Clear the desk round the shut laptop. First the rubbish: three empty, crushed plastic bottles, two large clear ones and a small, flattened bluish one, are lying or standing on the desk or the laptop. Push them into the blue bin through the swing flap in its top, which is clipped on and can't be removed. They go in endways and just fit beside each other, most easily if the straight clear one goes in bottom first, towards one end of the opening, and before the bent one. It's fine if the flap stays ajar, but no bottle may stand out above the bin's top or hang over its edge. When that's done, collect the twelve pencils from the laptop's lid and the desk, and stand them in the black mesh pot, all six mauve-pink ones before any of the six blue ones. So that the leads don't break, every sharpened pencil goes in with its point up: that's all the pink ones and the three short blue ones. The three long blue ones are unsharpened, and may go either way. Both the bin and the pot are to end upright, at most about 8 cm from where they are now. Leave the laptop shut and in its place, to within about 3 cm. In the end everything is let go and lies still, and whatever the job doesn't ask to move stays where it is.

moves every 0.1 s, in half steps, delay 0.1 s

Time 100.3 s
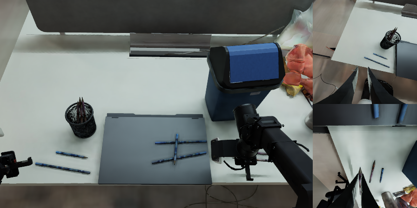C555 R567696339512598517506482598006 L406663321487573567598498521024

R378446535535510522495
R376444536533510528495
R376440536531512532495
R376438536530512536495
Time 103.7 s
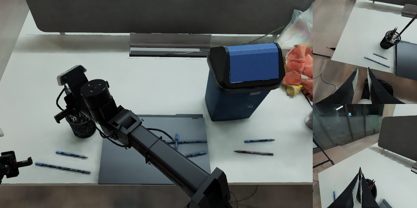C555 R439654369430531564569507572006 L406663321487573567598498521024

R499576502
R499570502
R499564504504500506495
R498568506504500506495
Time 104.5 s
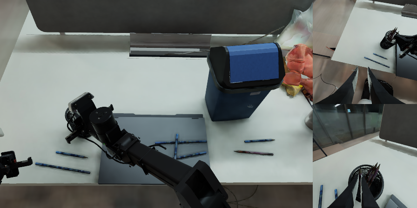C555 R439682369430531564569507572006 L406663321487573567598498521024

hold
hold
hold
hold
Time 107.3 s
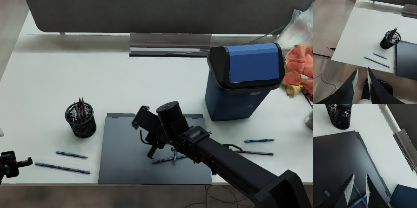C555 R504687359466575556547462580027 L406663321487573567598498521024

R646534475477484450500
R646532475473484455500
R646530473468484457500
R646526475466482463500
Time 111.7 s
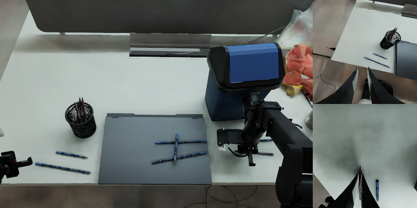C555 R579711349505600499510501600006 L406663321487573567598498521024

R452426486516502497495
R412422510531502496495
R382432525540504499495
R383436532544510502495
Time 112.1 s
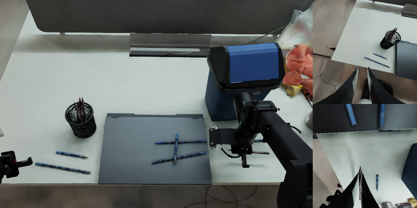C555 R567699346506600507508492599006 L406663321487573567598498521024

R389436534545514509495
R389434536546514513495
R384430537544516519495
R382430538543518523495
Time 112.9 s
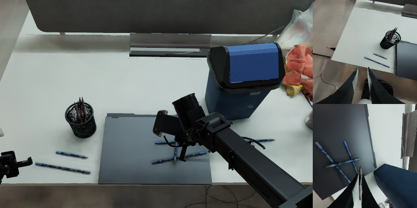C555 R522681355491585552528452583006 L406663321487573567598498521024

R375428540536522548495
R373434539533522553495
R371436537529522556495
R371434537528522560495
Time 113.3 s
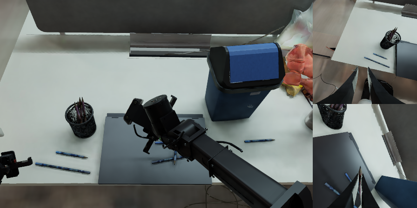C555 R495671360475568569553449568006 L406663321487573567598498521024

R371434537526522566495
R373434537524522567495
R374430536521522570495
R373428533519520574495
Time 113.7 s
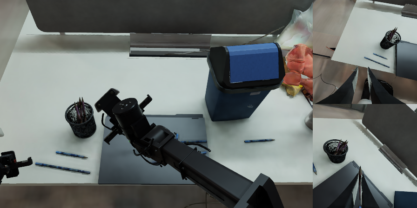C555 R470665365463548580576466556006 L406663321487573567598498521024

R378430530517518575495
R383430528513516574495
R409438524510512563495
R435444518508510551495
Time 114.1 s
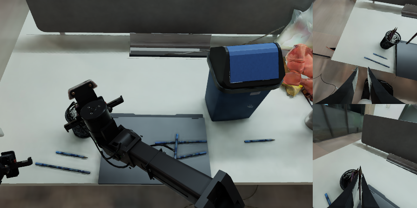C555 R447659369455527585588495548006 L406663321487573567598498521024

R470456513506508532495
R495466509505506516495
R504468506505504510495
R504470506506504508495
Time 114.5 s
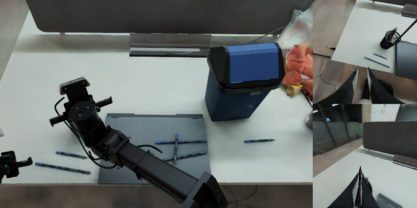C555 R443657370454522586589504546006 L406663321487573567598498521024

R503470505506504508495
R504470506506504508495
R503478505504502506495
R501488503
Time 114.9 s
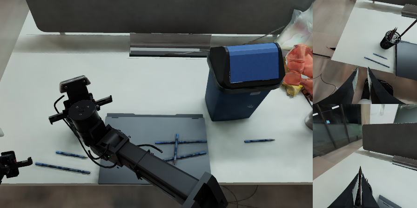C555 R443655371455519587589505545006 L406663321487573567598498521024

R501492503
R502496501
R502496501
hold
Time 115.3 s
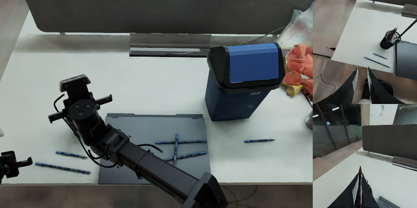C555 R443654371455519587589506545006 L406663321487573567598498521024

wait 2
R500526500
R498554499
R497576501
R497582501
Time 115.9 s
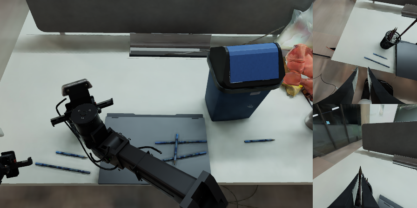C555 R443659371455518587589506545006 L406663321487573567598498521024

R497592501
R497594501
R497576501
R497560501
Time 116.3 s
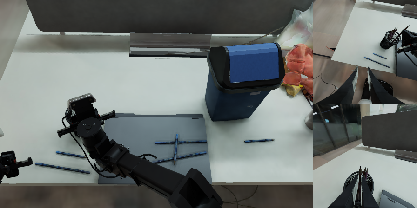C555 R443677371455519588589506544006 L406663321487573567598498521024

R498534499
R498516499
R498508499
R498508499
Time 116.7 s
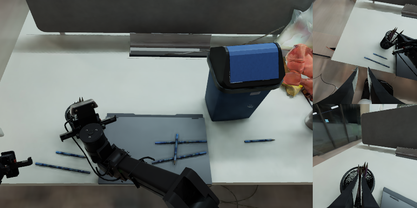C555 R443680371455518588589506544006 L406663321487573567598498521024

R498508499
R498510499
R498508499
R498506499
R498502499
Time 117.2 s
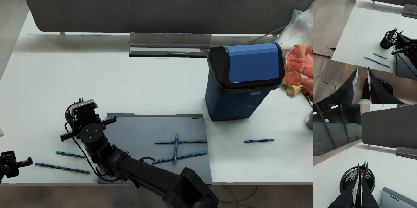C555 R443681371455518588589506544007 L406663321487573567598498521024

hold
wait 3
R500500500502500501522
R500500500502500501522
R500500500500500500516
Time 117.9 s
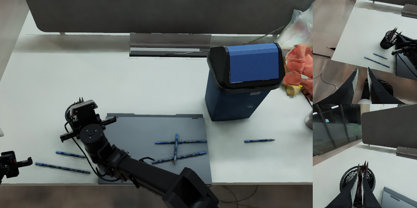C555 R443681371455518588589506545018 L406663321487573567598498521024

hold
hold
hold
hold
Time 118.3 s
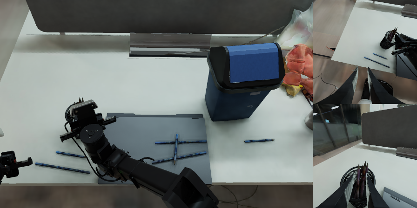C555 R443681371455518588589506545026 L406663321487573567598498521024

R515488474
R532474450
R570468448489502501500
R602468461480504504500
R627492480468508502500
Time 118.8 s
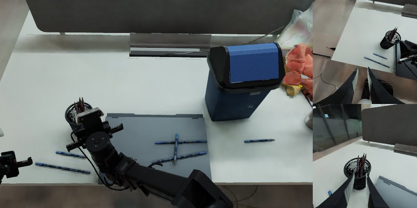C555 R452680362455525586589505545026 L406663321487573567598498521024

R635516487462510500500
R633526482458512499500
R630524478458514500500
R630522477457518502500
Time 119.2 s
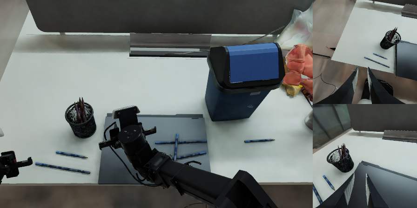C555 R478682359462545581592514536026 L406663321487573567598498521024

R632524477455520502500
R634528478454526504500
R633528475454528504500
R634530473454532505500
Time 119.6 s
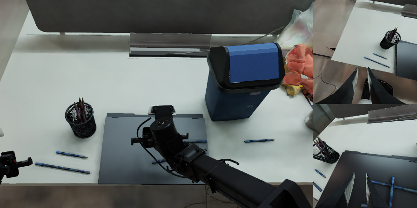C555 R503685356472565571596523517026 L406663321487573567598498521024

R634530471451536507500
R635530470451542509500
R635528468453546509500
R632522471454550512500
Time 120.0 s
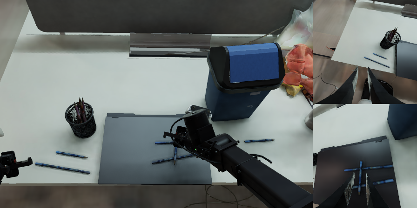C555 R529690352485583554595527485026 L406663321487573567598498521024

R632520473455554514500
R632522471454558516500
R631526468454560518500
R632528466455564521500
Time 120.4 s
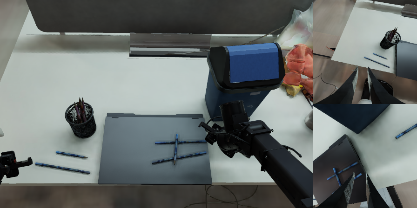C555 R554692349492594534580526446026 L406663321487573567598498521024

R629526468455566521500
R627524482458568524500
R624524495460568524500
R616520525464560524500
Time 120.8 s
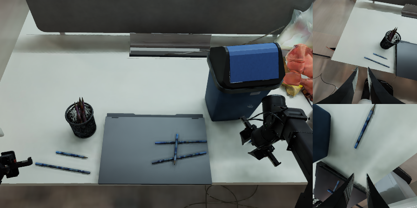C555 R580696347489598514546517413026 L406663321487573567598498521024

R605516546466552525500
R586518559471542522500
R574522557472534520500
R539538528478520514500
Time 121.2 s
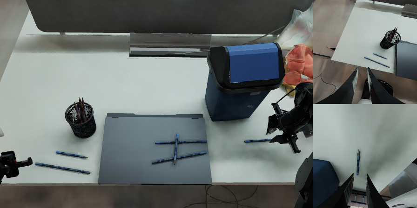C555 R604701362479598502512505401026 L406663321487573567598498521024

R508554496484510509500
R494532487490504505500
R493512496
R494502494
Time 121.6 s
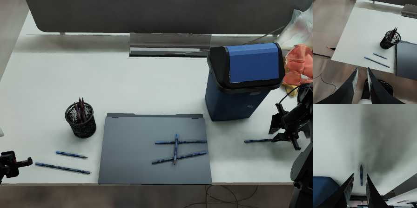C555 R606707362476597498508500400026 L406663321487573567598498521024

R496500492
R497498495
R497498495
R497498495
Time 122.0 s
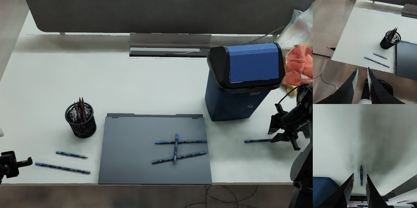C555 R605708362476597497507499400026 L406663321487573567598498521024

R497500495
hold
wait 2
R498506499
R500512500
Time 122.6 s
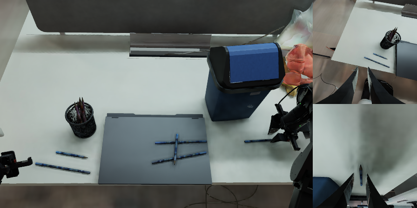C555 R605708362475597496507498400026 L406663321487573567598498521024

R500514500
R501514503
R501514503503502499500
R503514505
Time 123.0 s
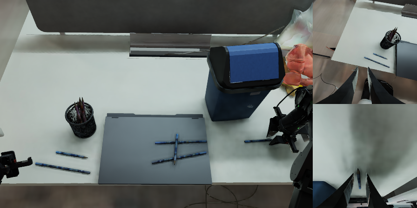C555 R605711361475597496507497400026 L406663321487573567598498521024

R503516505
R503516505
R500500500500500500500
hold
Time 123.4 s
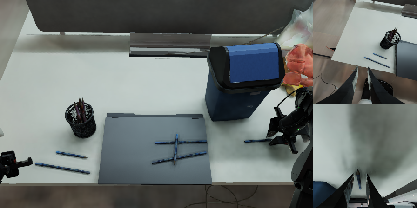C555 R605711361474596497506498400026 L406663321487573567598498521024

hold
hold
hold
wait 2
R500502500500500500473
